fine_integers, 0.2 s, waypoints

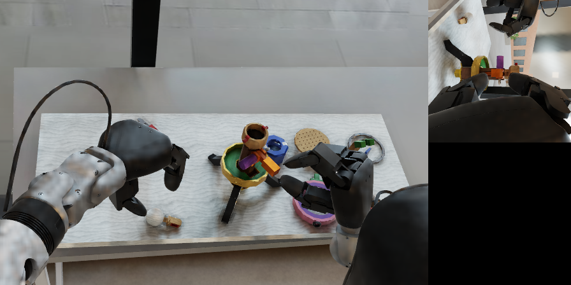R 296 -24 171, 42 89 -15, 13 11 99, 28, tips -20 80 124, -18 115 115, -53 60 56. L 275 157 133, -7 -23 -97, 65 -75 13, 42, tips 4 57 129, 4 107 133, 42 40 58. Camera -135 202 780, 61 -16 -78, -8 -99 14
29608,-2351,17057,5569,21468,18650,2771,-2049,8014,12395,-1821,11494,11532,-5335,5990,5645,27545,15731,13309,27638,10159,-2134,4158,388,5666,12876,382,10657,13255,4234,4037,5843

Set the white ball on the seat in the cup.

29615,-2352,17078,5539,21441,18671,3254,-2029,8101,12376,-1794,11411,11507,-5334,5990,5639,27701,16324,13035,25876,12113,-3390,4723,387,5675,12875,361,10571,13240,4234,4038,5841
